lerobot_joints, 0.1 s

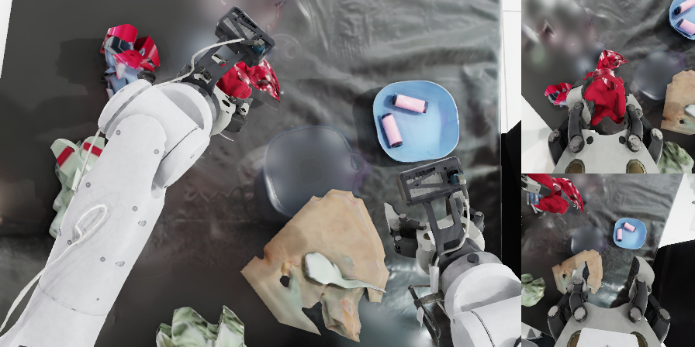R joints -86 -53 79 -128 -57 10 61, 430 -196 169, 70 27 -66, 36 -93 0, 73. L joints 48 -91 -68 -77 80 -17 -72, 572 51 135, 51 -26 -82, -61 -78 -14, 45. Camera 224 -12 1129, 23 1 -97, 6 -100 0
{"right_j1.pos": -86.2, "right_j2.pos": -52.7, "right_j3.pos": 79.1, "right_j4.pos": -127.7, "right_j5.pos": -57.0, "right_j6.pos": 9.8, "right_j7.pos": 61.0, "right_grip.pos": 60, "left_j1.pos": 48.0, "left_j2.pos": -91.1, "left_j3.pos": -67.5, "left_j4.pos": -77.4, "left_j5.pos": 80.4, "left_j6.pos": -16.8, "left_j7.pos": -71.6, "left_grip.pos": 37}

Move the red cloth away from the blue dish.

{"right_j1.pos": -86.2, "right_j2.pos": -52.7, "right_j3.pos": 79.1, "right_j4.pos": -127.7, "right_j5.pos": -57.0, "right_j6.pos": 9.8, "right_j7.pos": 61.0, "right_grip.pos": 60, "left_j1.pos": 56.6, "left_j2.pos": -87.3, "left_j3.pos": -68.5, "left_j4.pos": -89.3, "left_j5.pos": 79.6, "left_j6.pos": -16.9, "left_j7.pos": -72.5, "left_grip.pos": 0}
